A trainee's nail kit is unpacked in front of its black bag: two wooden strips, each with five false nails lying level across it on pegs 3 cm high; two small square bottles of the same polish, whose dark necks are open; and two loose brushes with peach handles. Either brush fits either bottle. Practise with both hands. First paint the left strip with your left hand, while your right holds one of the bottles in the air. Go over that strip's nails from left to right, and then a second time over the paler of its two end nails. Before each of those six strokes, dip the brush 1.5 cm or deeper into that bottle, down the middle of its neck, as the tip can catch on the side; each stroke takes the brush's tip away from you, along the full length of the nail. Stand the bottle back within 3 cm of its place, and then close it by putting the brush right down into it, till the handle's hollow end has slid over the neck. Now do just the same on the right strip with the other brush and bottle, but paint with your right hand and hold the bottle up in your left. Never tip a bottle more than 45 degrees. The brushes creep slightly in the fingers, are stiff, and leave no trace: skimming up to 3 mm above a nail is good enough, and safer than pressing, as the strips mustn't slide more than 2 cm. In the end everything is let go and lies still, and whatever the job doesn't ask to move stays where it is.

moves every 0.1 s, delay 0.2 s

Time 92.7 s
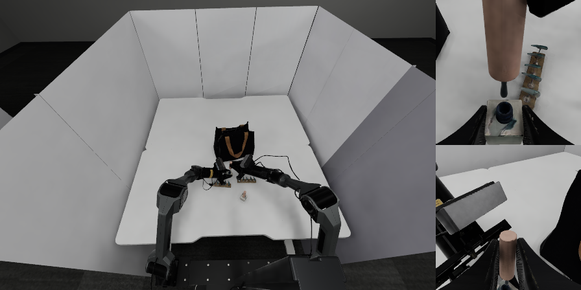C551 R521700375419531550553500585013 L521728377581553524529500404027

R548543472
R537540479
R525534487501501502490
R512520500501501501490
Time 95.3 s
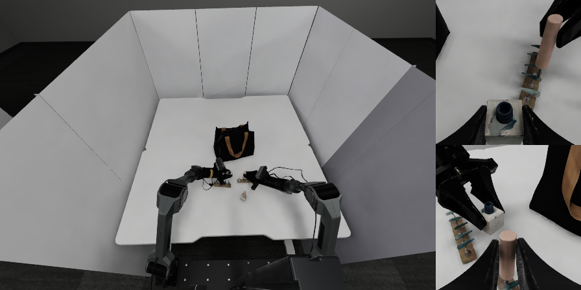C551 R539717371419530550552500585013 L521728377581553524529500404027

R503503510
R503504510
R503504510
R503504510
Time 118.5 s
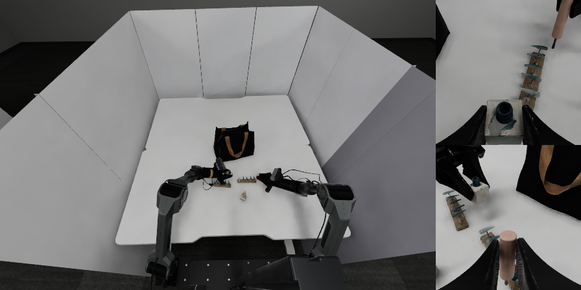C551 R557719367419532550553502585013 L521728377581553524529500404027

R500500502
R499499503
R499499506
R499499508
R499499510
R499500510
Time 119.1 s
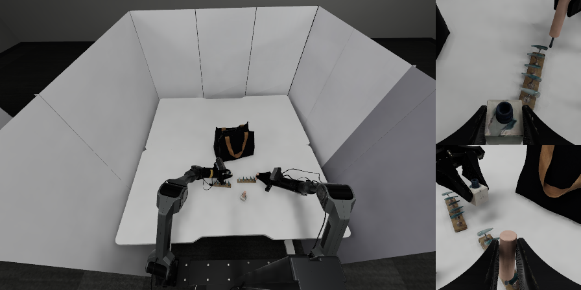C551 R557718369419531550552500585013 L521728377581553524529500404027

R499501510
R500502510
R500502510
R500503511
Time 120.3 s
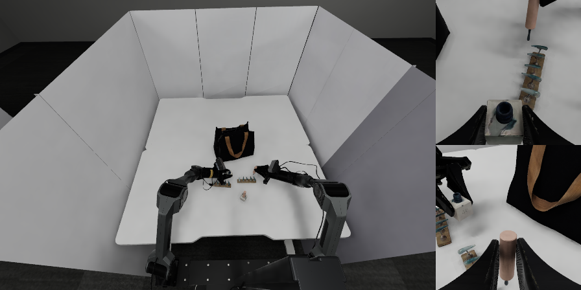C551 R555713378418531549551501586013 L521728377581553524529500404027

R457459501
R445477500498503500490
R439491501498503499490
R439494502499504500490
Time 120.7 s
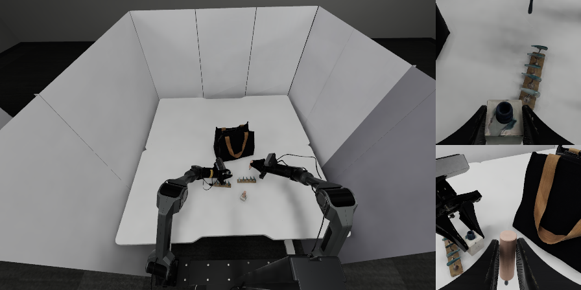C551 R542699377418531548550500587013 L521728377581553524529500404027

R449495504499504501490
R459499504498504501490
R476507504498504500490
R489512503498504500490
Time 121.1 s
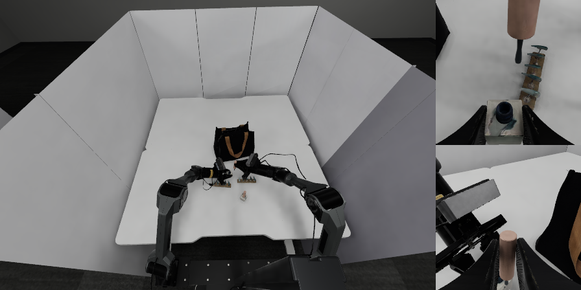C551 R522698375417531547550500587013 L521728377581553524529500404027

R498513503499504499490
R501511504499503499490
R502508503499503499490
R503506502
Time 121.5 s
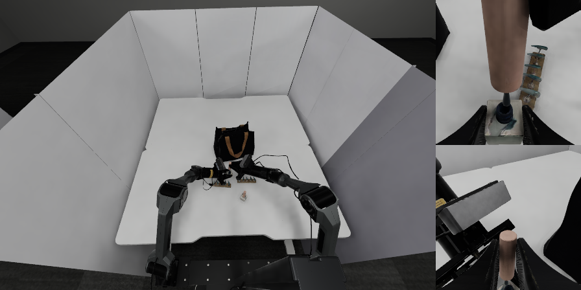C551 R518701376418531548551500586013 L521728377581553524529500404027

R503503502
R503503501
R503503501
R503503501
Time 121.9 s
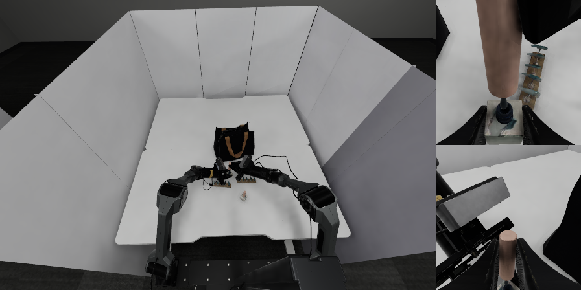C551 R518701376418531548551500586013 L521728377581553524529500404027

R503503501
R502501501
hold
hold
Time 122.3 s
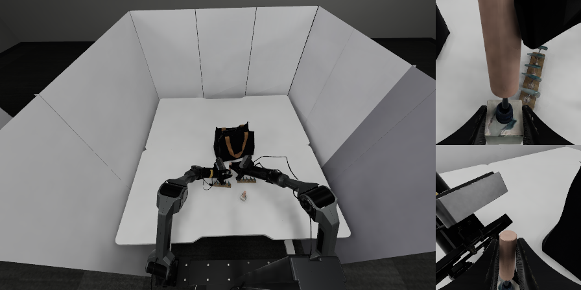C551 R519703376419533550553501585013 L521728377581553524529500404027

hold
R500499500
R500500500
R500504500
R500509500
R499513500
R499516499
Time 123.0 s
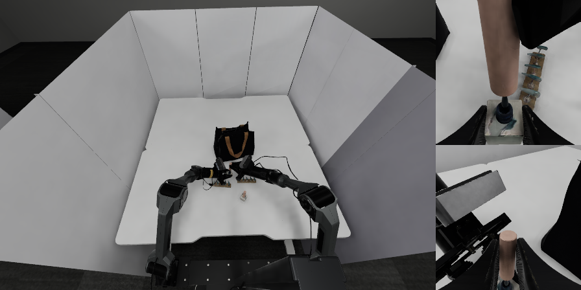C551 R519703377420533550553501585013 L521728377581553524529500404027

R499516498
R499517498
R500516498 L502499500
R500516498498499498490 L502498500
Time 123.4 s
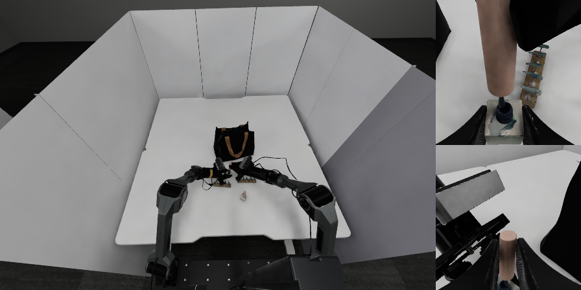C551 R519703377419530551553500585013 L520728377581554525529500404027

R501515498498499498490 L502498500
R501515498497499498490 L502498500
R501515498497499498490 L502497500
R501515498497500498490 L502498500
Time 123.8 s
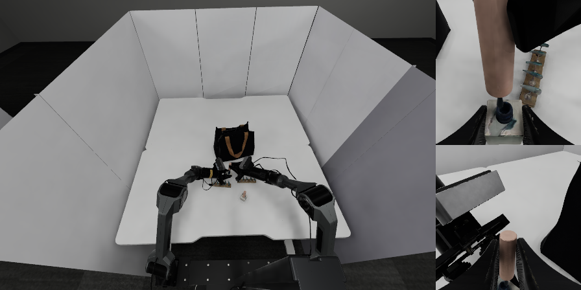C551 R519704377419530551553500585013 L520728377581554525529500404027

R501513498 L502497500
R501511499 L502495501
R501509498 L502495501
R501508499 L502495501
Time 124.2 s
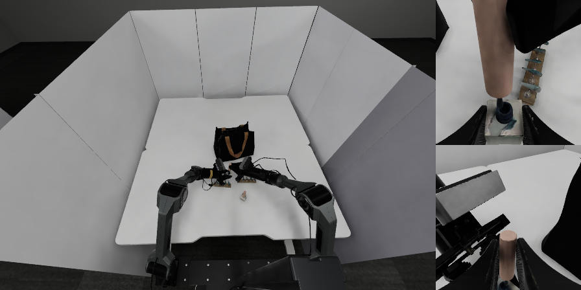C551 R519705377419530550553500585013 L520730377580554524529500404027

R501507499 L502494501
R501507499 L502494501
R502497501500500498490 L502495501
R502486502501501498490 L502495501
R503477502 L502495501
R502468502 L501495501
R504474505 L499498502
R505483507501501500490 L497503502
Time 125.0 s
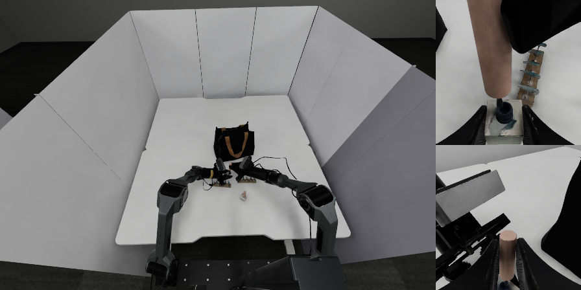C551 R519703377420533550553501585013 L521728376581553524528500404027

R502488505 L496507501
R499488503 L496507501
R497495500502500502490 L496507501
R495502497 L496506501
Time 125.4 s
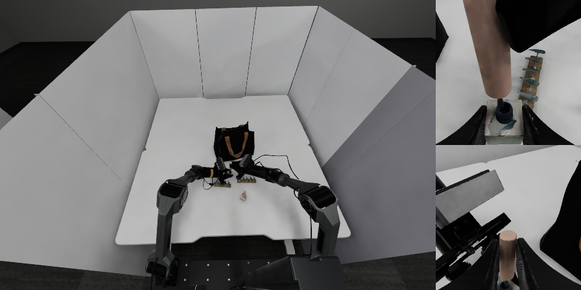C551 R519702377420534549553501585013 L521726377582552524528501404027

R496504497 L497506501
R496506497 L498505500
R497504497 L498503499
R497501497
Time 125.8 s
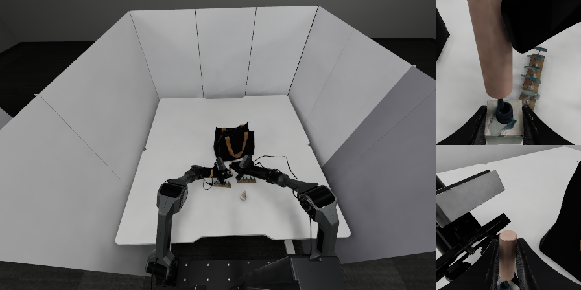C551 R519703377420532550553500585013 L521728377581553524528500404027

R498500497
R498500498
R498499498
R498499498
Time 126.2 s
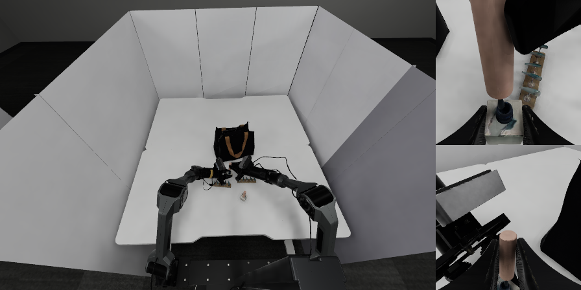C551 R519704377420532550553500585013 L520728377581554524529500404027

R498499498
R499499498
R499499499
L501498501
R499498499 L501498501
L501498501
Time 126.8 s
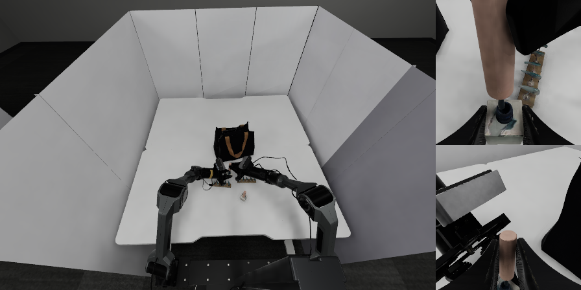C551 R519704377420532550553501585013 L520729377581554524529500404027

hold
R499492502 L500502500
R499491502 L500504501
R499492502 L500503501
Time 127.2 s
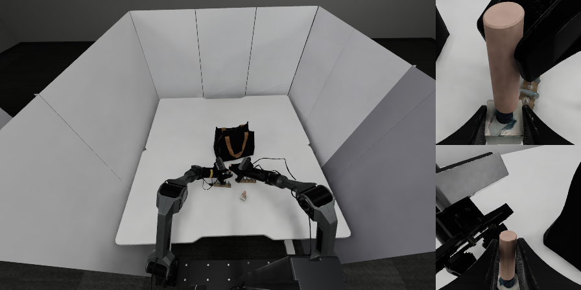C551 R519706376420534550553501585013 L521727377581553524528500404027

R499492502 L500503500
R499492502 L500503500
R499493502 L499503500
R499494501 L499504500
R500495501 L499504499
R500496500 L499504499
R500496500 L499504500
